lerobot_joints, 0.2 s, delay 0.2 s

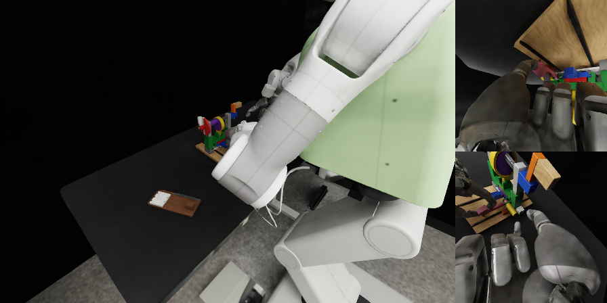R joints 93 -52 -29 101 82 -39 -4, 426 -127 126, 65 66 -38, 59 -12 80, 29, tips -46 -77 197, -44 -113 198, -24 -79 96, -4 -83 91, 16 -88 80. L joints 37 -31 20 92 -135 -2 -28, 388 -14 53, 20 -32 -93, 97 -8 24, 25, tips -43 78 196, -44 112 197, -25 76 99, -5 79 94, 14 82 85. Camera -67 610 564, 53 -62 -57, -76 -65 0
{"right_j1.pos": 93.1, "right_j2.pos": -51.9, "right_j3.pos": -29.0, "right_j4.pos": 100.7, "right_j5.pos": 82.0, "right_j6.pos": -39.0, "right_j7.pos": -4.4, "right_grip.pos": 30, "right_thumb_x.pos": -46.2, "right_thumb_y.pos": -77.1, "right_thumb_z.pos": 197.1, "right_index_x.pos": -43.5, "right_index_y.pos": -113.1, "right_index_z.pos": 197.5, "right_middle_x.pos": -23.9, "right_middle_y.pos": -78.6, "right_middle_z.pos": 96.1, "right_ring_x.pos": -4.3, "right_ring_y.pos": -82.7, "right_ring_z.pos": 90.8, "right_little_x.pos": 16.3, "right_little_y.pos": -88.3, "right_little_z.pos": 79.6, "left_j1.pos": 37.1, "left_j2.pos": -31.0, "left_j3.pos": 19.7, "left_j4.pos": 91.6, "left_j5.pos": -134.7, "left_j6.pos": -1.9, "left_j7.pos": -28.0, "left_grip.pos": 26, "left_thumb_x.pos": -43.3, "left_thumb_y.pos": 77.7, "left_thumb_z.pos": 195.9, "left_index_x.pos": -43.5, "left_index_y.pos": 112.2, "left_index_z.pos": 196.6, "left_middle_x.pos": -24.8, "left_middle_y.pos": 76.3, "left_middle_z.pos": 99.4, "left_ring_x.pos": -4.7, "left_ring_y.pos": 78.7, "left_ring_z.pos": 94.2, "left_little_x.pos": 14.1, "left_little_y.pos": 82.2, "left_little_z.pos": 84.5}

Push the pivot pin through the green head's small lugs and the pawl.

{"right_j1.pos": 97.9, "right_j2.pos": -61.9, "right_j3.pos": -31.1, "right_j4.pos": 107.1, "right_j5.pos": 73.7, "right_j6.pos": -36.6, "right_j7.pos": -7.7, "right_grip.pos": 33, "right_thumb_x.pos": -46.1, "right_thumb_y.pos": -77.3, "right_thumb_z.pos": 197.0, "right_index_x.pos": -43.4, "right_index_y.pos": -112.8, "right_index_z.pos": 197.4, "right_middle_x.pos": -23.9, "right_middle_y.pos": -78.6, "right_middle_z.pos": 96.1, "right_ring_x.pos": -4.3, "right_ring_y.pos": -82.7, "right_ring_z.pos": 90.7, "right_little_x.pos": 16.3, "right_little_y.pos": -88.3, "right_little_z.pos": 79.6, "left_j1.pos": 37.1, "left_j2.pos": -31.0, "left_j3.pos": 19.7, "left_j4.pos": 91.6, "left_j5.pos": -134.7, "left_j6.pos": -1.9, "left_j7.pos": -28.0, "left_grip.pos": 0, "left_thumb_x.pos": -43.3, "left_thumb_y.pos": 77.5, "left_thumb_z.pos": 195.9, "left_index_x.pos": -43.6, "left_index_y.pos": 112.4, "left_index_z.pos": 196.6, "left_middle_x.pos": -24.8, "left_middle_y.pos": 76.3, "left_middle_z.pos": 99.4, "left_ring_x.pos": -4.8, "left_ring_y.pos": 78.8, "left_ring_z.pos": 94.1, "left_little_x.pos": 14.1, "left_little_y.pos": 82.2, "left_little_z.pos": 84.5}
